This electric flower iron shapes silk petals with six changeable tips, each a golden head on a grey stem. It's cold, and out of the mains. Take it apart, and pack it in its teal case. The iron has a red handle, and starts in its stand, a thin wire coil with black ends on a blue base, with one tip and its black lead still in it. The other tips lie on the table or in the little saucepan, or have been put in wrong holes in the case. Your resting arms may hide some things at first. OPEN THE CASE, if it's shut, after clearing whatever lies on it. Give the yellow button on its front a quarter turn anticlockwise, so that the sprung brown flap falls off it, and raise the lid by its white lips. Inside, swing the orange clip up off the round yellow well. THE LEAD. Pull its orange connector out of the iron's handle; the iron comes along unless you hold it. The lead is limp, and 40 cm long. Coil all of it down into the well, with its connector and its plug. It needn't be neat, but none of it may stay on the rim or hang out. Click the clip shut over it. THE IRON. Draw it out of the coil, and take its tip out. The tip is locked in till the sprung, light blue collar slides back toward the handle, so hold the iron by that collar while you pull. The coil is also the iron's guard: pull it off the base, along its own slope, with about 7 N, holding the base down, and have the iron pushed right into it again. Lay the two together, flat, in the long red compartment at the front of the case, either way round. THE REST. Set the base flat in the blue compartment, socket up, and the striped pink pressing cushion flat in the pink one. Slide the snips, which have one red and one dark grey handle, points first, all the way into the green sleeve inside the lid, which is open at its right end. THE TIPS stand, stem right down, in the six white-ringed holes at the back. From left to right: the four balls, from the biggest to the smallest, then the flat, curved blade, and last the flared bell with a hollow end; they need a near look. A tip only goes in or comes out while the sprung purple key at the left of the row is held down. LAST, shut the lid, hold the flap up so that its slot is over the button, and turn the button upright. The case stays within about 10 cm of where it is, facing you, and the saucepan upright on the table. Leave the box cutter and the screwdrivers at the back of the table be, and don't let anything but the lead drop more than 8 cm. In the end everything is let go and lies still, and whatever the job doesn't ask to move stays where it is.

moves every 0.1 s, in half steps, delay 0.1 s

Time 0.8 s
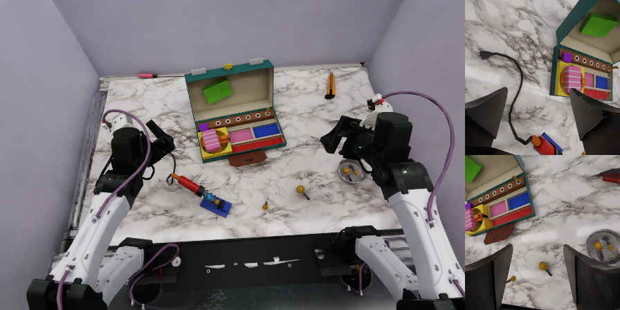C561 R572667358480554582595531502073 L441679362497550587583453530090

R553492491489502461500
R548488495494502466500
R538476504498504476500
R531464512505506484500
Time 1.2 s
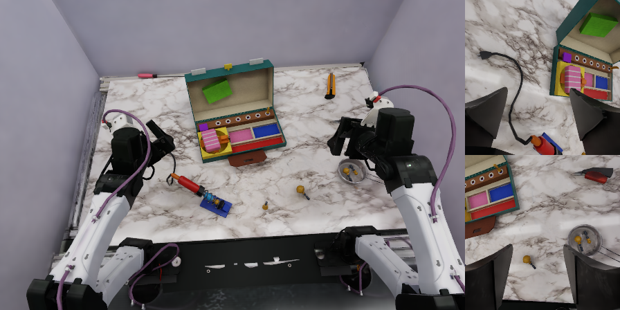C561 R577667356488561578598517502073 L441679362497550587583453530090

R521462515507506490500
R517470511507504491500
R514480507503504492500
R514484505504504494500
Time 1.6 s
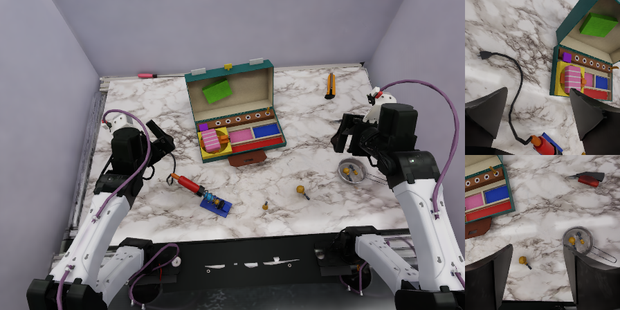C561 R579665357490561579599514502073 L441679362497550587583453530090

R514484505504504494500
R512482505504504494500
R510484505504504494500
R506488504
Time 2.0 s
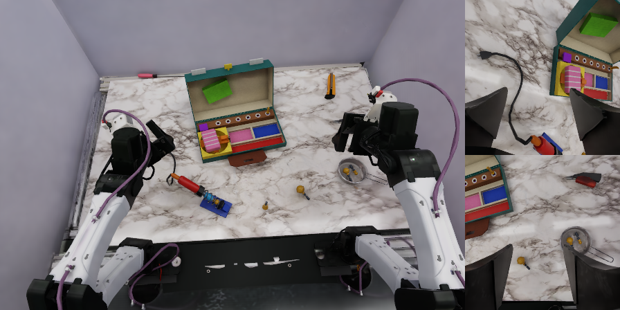C561 R580664358492561579599512501073 L441679362497550587583453530090

R504498500
hold
hold
hold
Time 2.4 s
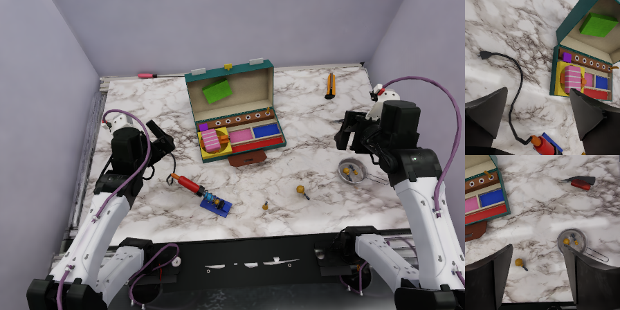C561 R581663358494560579599511499073 L441679362497550587583453530090

hold
R481504511504504502500
R462506525508508501500
R436514532510506501500
R422522537510506503500
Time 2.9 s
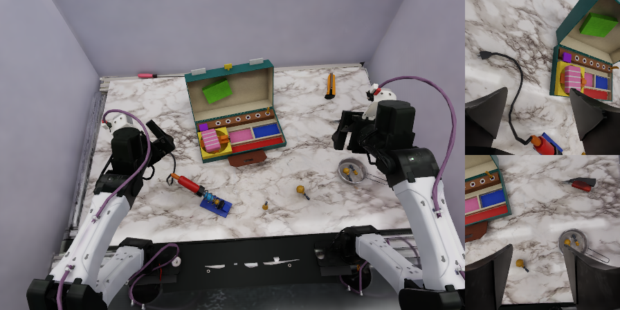C561 R577662359494559580600509500073 L441679362497550587583453530090

R432526534508510503500
R432526534508510505500
R430522537510510507500
R428518535510508507500
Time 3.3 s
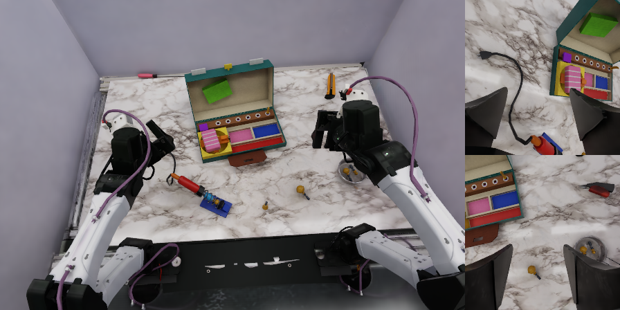C561 R565666363493559581600507503073 L441679362497550587583453530090

R424518531510506507500
R420524527509504507500
R417526523507500508500
R415526524506500506500
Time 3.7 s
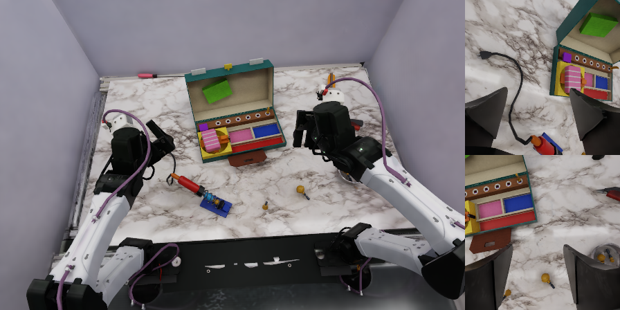C561 R552670367491557582600507506073 L441679362497550587583453530090

R415528524504498506500
R415522522506498506500
R413514522507498508500
R409506524509498507500
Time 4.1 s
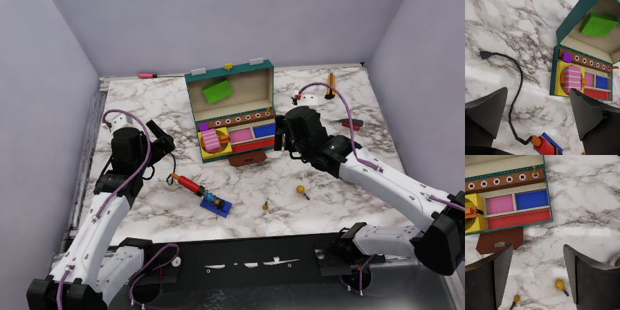C561 R540678368488559580599505511073 L441679362497550587583453530090

R411500526509498509500
R411506524509496507500
R411510522506496506500
R415510520506496506500
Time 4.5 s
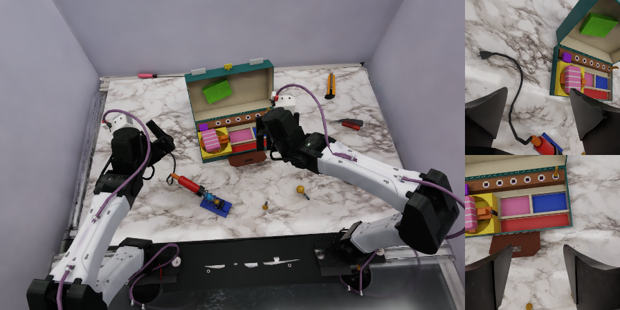C561 R527681371485559579599504516073 L441679362497550587583453530090

R411512520506496506500
R411514520506496506500
R415512520506498506500
R413514518504496504500
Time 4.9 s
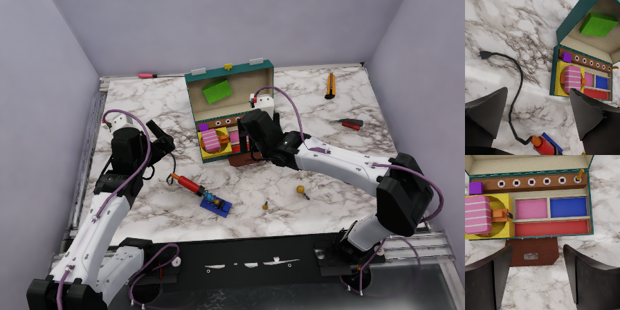C561 R514686374482559578598502521073 L441679362497550587583453530090

R413516516504496504500
R419514515504496504500
R415518514504496502500
R417520511502496502500
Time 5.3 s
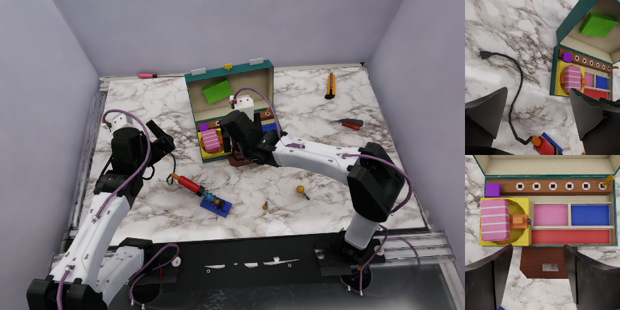C561 R502690376480560577597500525073 L441679362497550587583453530090

R423516511502496502500
R432516508502496500500
R444514506
R452510503502498500500
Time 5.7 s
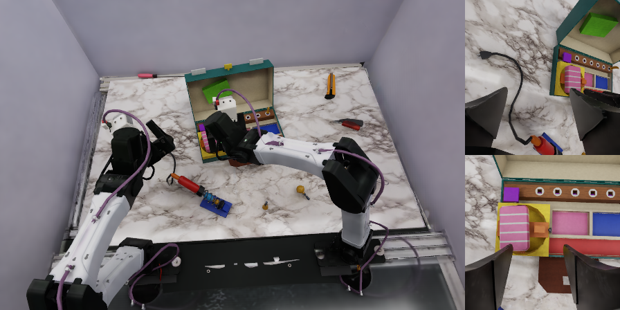C561 R490694379477560577596500528073 L441679362497550587583453530090

R460512501
R470510498
R474508498
R478508497500500500500
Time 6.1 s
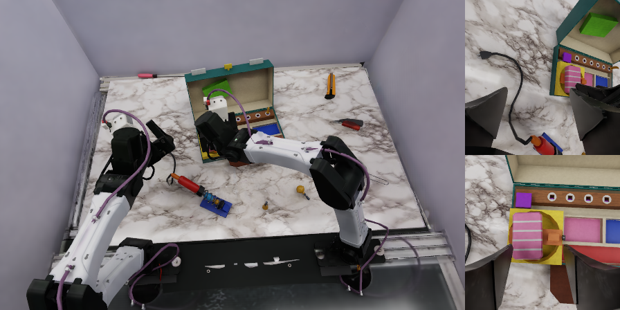C561 R484695380476559577595500530073 L441679362497550587583453530090

R480506497
R480508495
R478508495502498500500
R482508493
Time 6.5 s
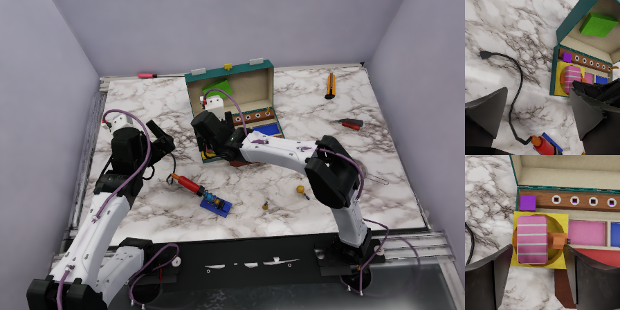C561 R482695381475559577595500530073 L441679362497550587583453530090

R487506491
R488502493
R490500495
R490500495
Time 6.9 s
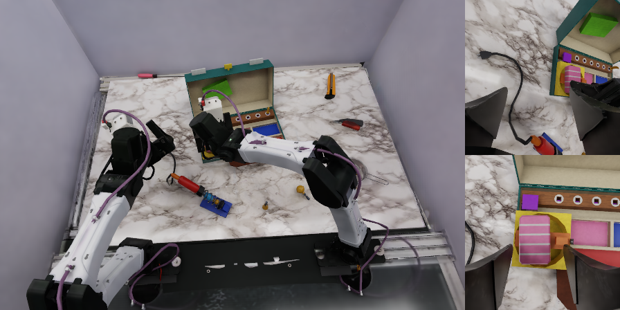C561 R481696381475559577595500531073 L441679362497550587583453530090

R490500495
R492498497
R494498498
R496496502
R498496504
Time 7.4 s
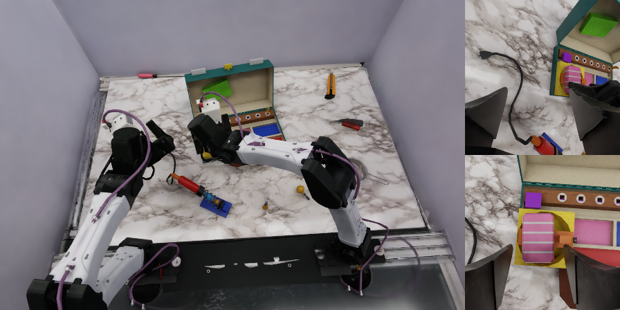C561 R480697380475559577595500531073 L441679362497550587583453530090

R500496504
R500500502
hold
hold
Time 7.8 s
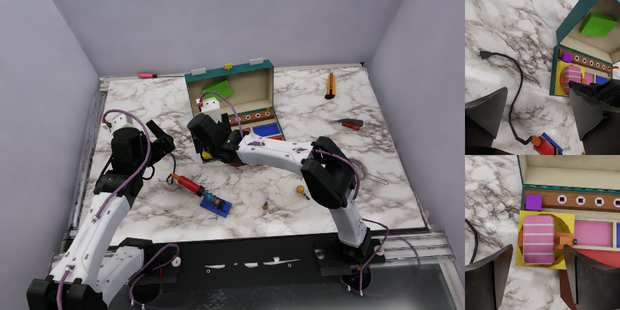C561 R479696380475558577595500531073 L441679362497550587583453530090

R498514502500508502500
R496522504500512504500
R494528506500516506500
R496528500500512504500
R496520498500506504500
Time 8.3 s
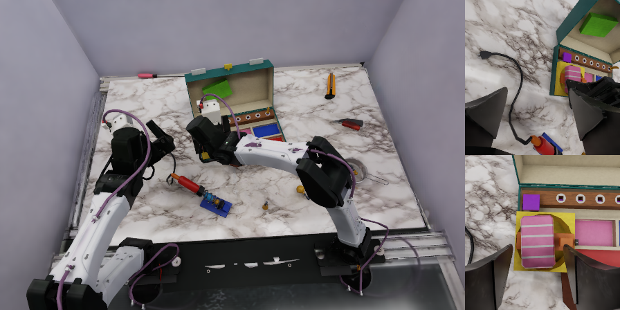C561 R479700381478558578596500527073 L441679362497550587583453530090

R498512496
R500514496498500502500
R503522492
R505528490496500496500
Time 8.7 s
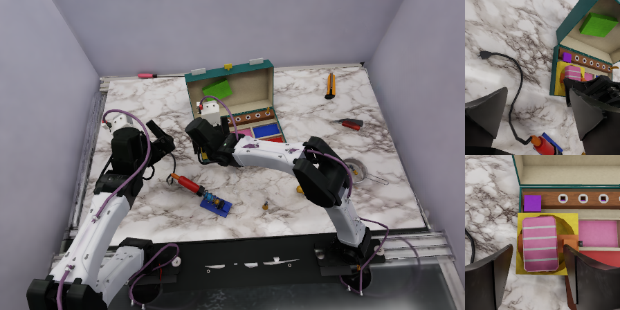C561 R478700382478557579597501526073 L441679362497550587583453530090

R507530490496500494500
R509530489496500494500
R507526490496500496500
R509520489
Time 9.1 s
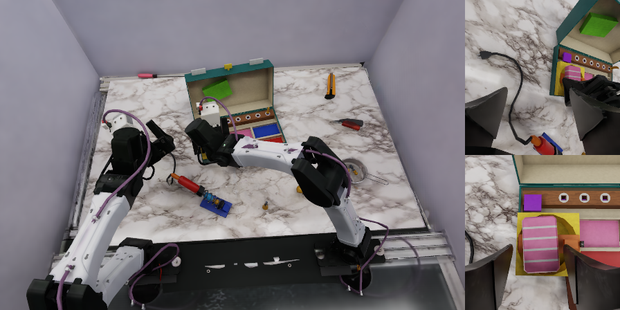C561 R478702382478557579597501526073 L441679362497550587583453530090

R509520489
R509520489496500496500
R507518490
R503510492
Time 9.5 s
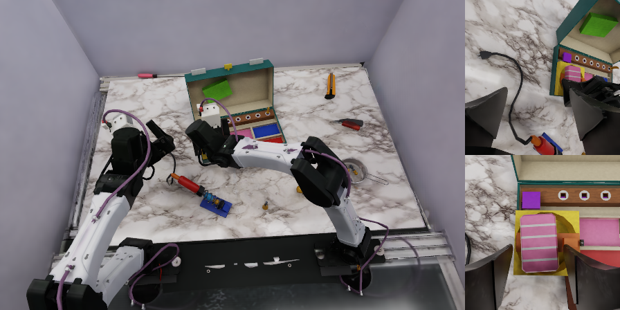C561 R479703381479558579597500526073 L441679362497550587583453530090

R502506494
R504504496
R504502498
hold
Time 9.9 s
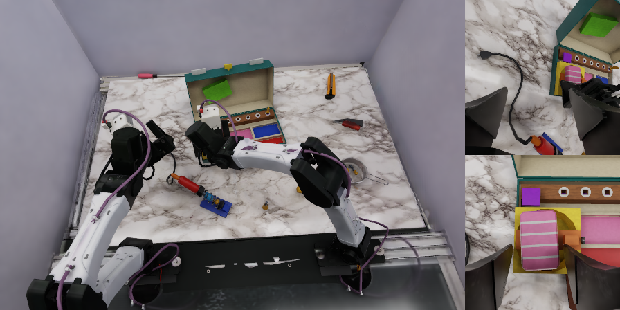C561 R479704380479558578597500526073 L441679362497550587583453530090

hold
hold
hold
R502498500500500498460 L508500505502514506470
R500498500500500500460 L515502511503528510470
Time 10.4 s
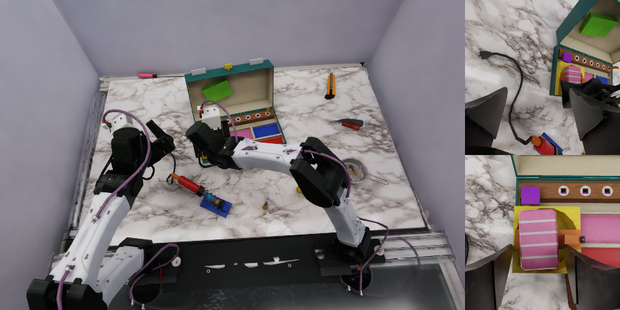C561 R479704380479559578597500526067 L441679362497550587583454530086

R500498502500500500460 L521506517505540516479
R500498502500500500460 L526506522505548520500
R500498502500500500460 L528504526509552521500
R500498500500500500460 L532502526509556521500
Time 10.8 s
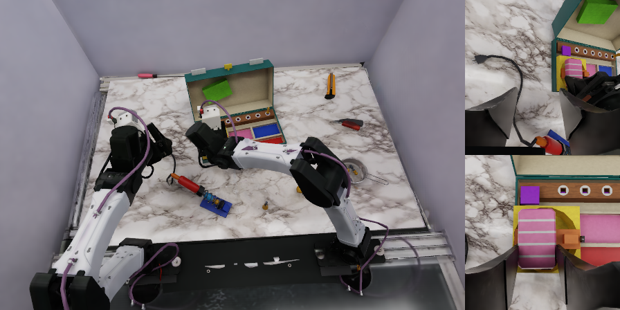C561 R479704380479559578597500526052 L443681363507551586589458518060

R500498502 L530496526513556521500
L532492528513556521500
R503482492495490492490 L534484528518560523500
R507468482489480485490 L534478532518562523500
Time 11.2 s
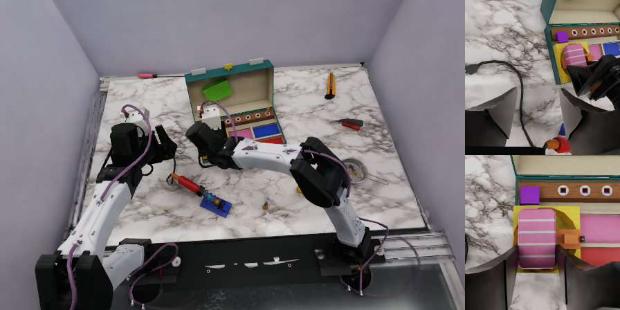C561 R479704380479559578597500526052 L446686365523554581594466496060

R505438482489466485490 L532474530520560523500
R499410482491456489490 L530474530519558521500
R497404488494458496490 L525478520517548517500
R492382497498456500490 L525484518515548515500
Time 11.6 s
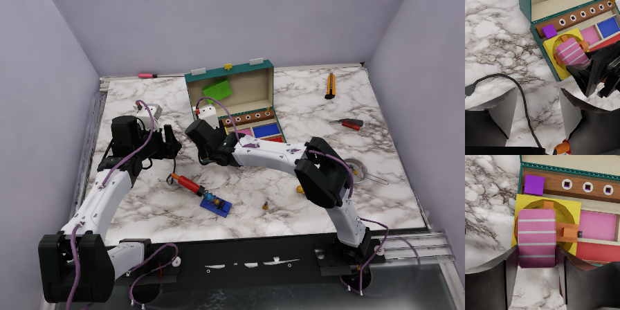C561 R480702377476566572593493537052 L450686368538554575593475472060

R494372500498454502490 L525488514511548515500
R494388500498458502490 L521488515509542513500
R498386496498456502490 L521492513509544513500
R497386492498452502490 L521494509509546513500
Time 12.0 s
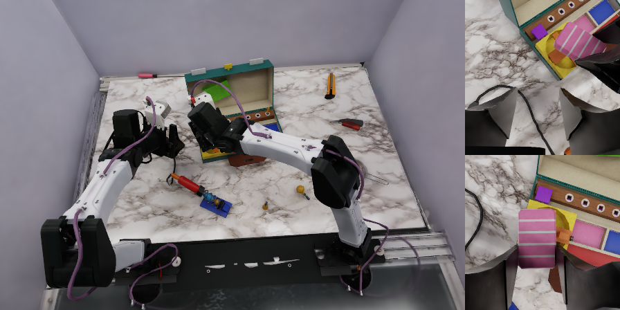C561 R479689377465568565585493553052 L452687370548555569587482454060

R497396492498456502490 L520494507507542512500
R508388499500452504490 L520496507507544512500
R518384505500450506490 L522496505507544512500
R520392507501454508490 L520496505507542512500
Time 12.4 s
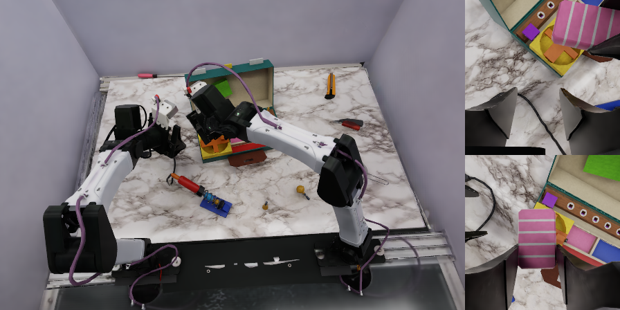C561 R479679377456571555574494567052 L454688371555557561579488439060

R537402518503450510490 L520498505505542512500
R551418521505446510490 L522498507505544512500
R547436517505450508490 L520496505505538508500
R556442522505450508490 L520496507503538508500
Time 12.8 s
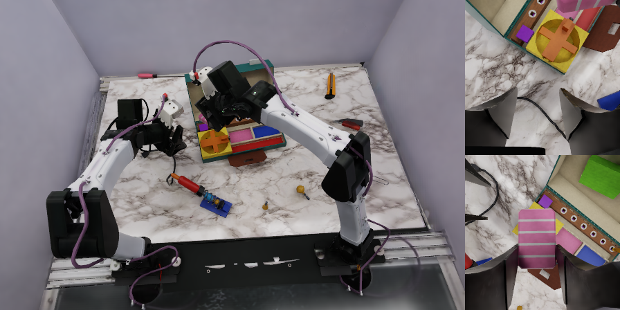C561 R486670381446572544561496579052 L455689373560560552568495427060

R555444520507448510490 L522496505502538506500
R547448515507450510490 L524492506502534506500
R549460519507446510490 L525490512504528502500
R554466525509444511490 L525488514504520500500
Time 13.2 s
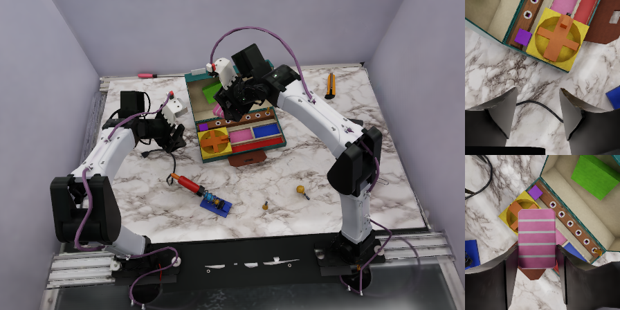C561 R497668387441573534547497588052 L456690375563563545559499419060

R539474519509448511490 L521484517504516498500
R531514522507446508490 L519486511502512496500
R519548521506444506490 L518488503500510496500
R505550514504450506490 L518490499500510494500
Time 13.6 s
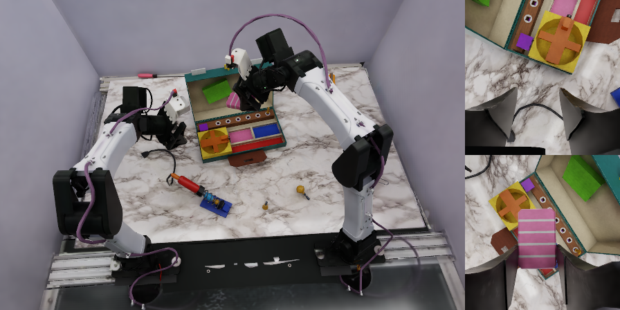C561 R507666393435571526531494595052 L456689378563564544556501417060

R498562504502452506490 L518490499500510494500
R494568496500452506490 L518488499500510494500
R492566495500456506490 L518488499500508494500
R493582490496454504490 L516490499502508494500
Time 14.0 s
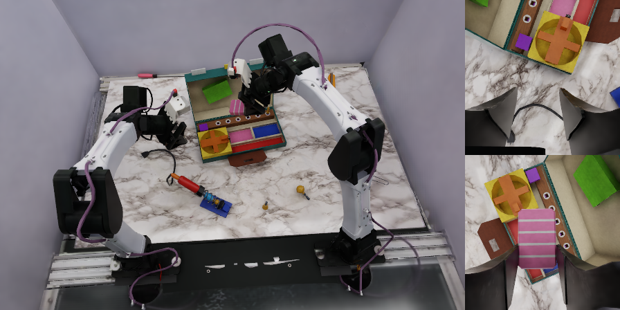C561 R508675394432572514512493599052 L457689378564564543555501416060

R497592488492454503490 L512494497500506496500
R497580486492458505490 L506498498
R497582488492460505490
R495568490494462506490
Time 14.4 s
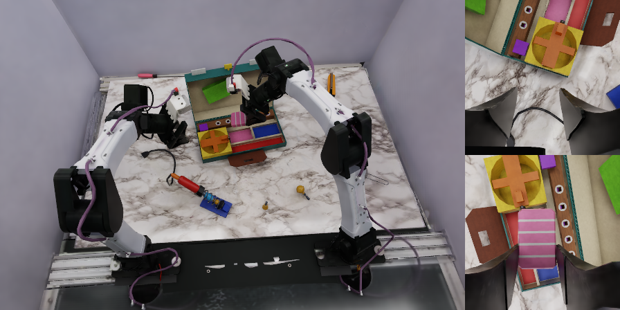C561 R509689394435576500495496600052 L458688378567562541552500415060

R493556492495464508490
R490542503497472510490
R487528509499478512490
R487518511501484514490
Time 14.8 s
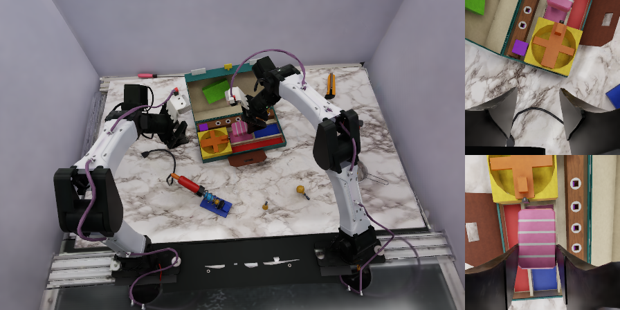C561 R509701394438578490481498598052 L459688378567562540552499415060

R487508509501488514490
R488508505497492514490
R488508503495496514490
R490510501495498512490
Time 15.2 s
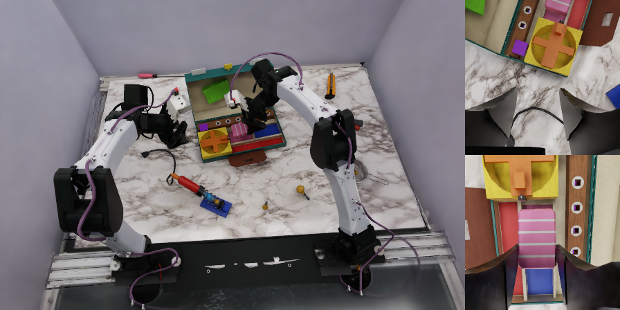C561 R509704395439578488478498597052 L459688378567562540552499415060

R490512501495498512490
R492516497493500512490
R494516494491500513490
R494512494491500513490
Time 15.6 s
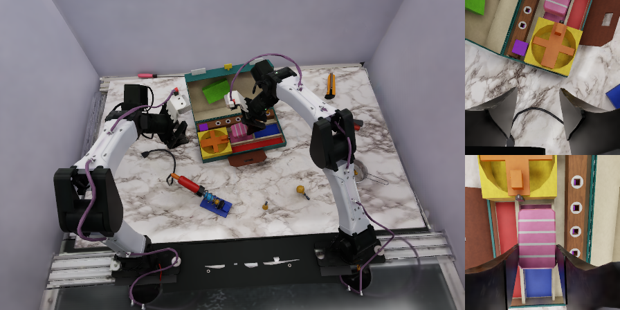C561 R509706395439578488478497597052 L459688378567562540552499414060

R492502497493500512490
R490500499493500512490
R492500497493500512490
R492500495493500512490
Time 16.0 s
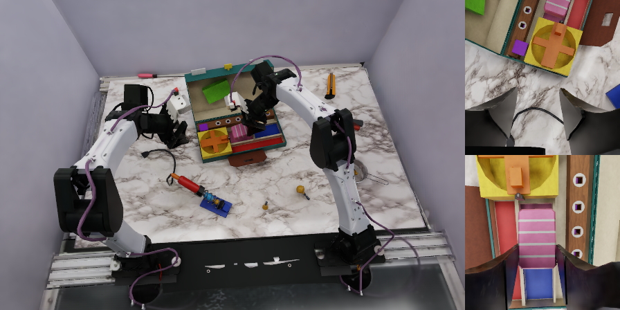C561 R509706395438578488478497597052 L459688378567562540552499414060

R492500495493500510490
R494500494493500509490
R494498496496498506490
R494500496
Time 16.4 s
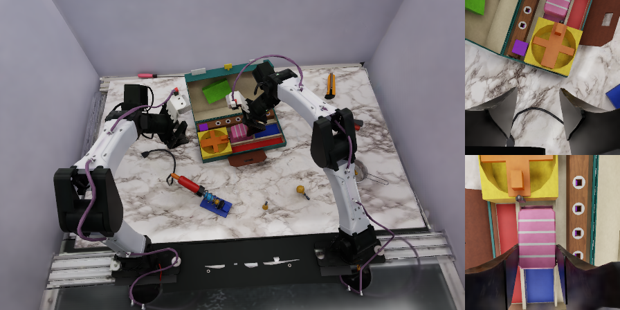C561 R509706395435575487478499598052 L459688378567562540552499414060

hold
hold
hold
hold
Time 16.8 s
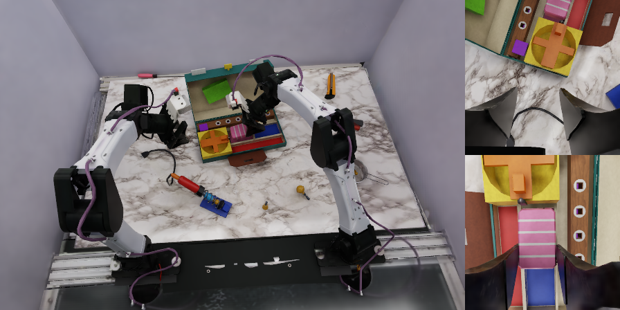C561 R508706394434574486478500598052 L459688378567562540552499414060

R502510502500498502490
R506518504
R506526504500498504490
R508534503
R506534504
R502530504
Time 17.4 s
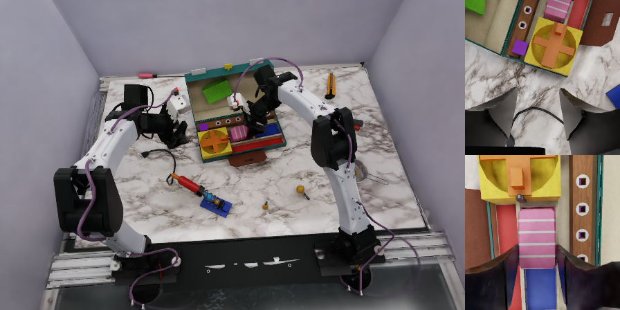C561 R509710394433573485479501598052 L459688378567562540552499415060

R500522504
R500512502
R500506502
R496504500
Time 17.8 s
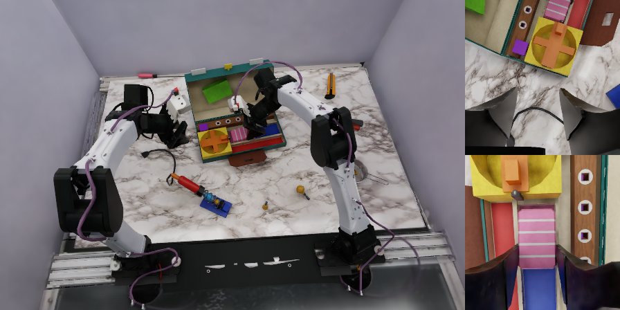C561 R509713395433573485478500598052 L459688378567562540552500415060

R494506496
R490506497
R486506495
R488510497499498508490
R488514499497498516490
R490512499499498516490
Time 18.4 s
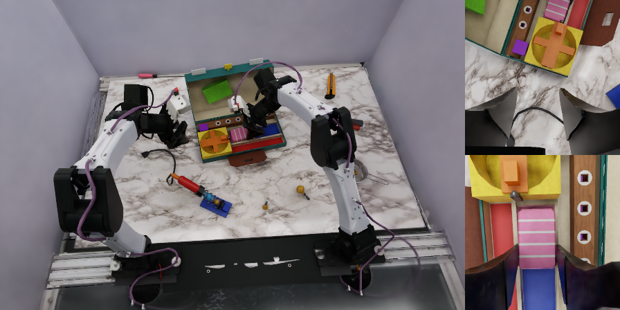C561 R508713395432572485478500598052 L459688378567562540552500415060

R492510499499498512490
R498508498
R498508500
R500508500
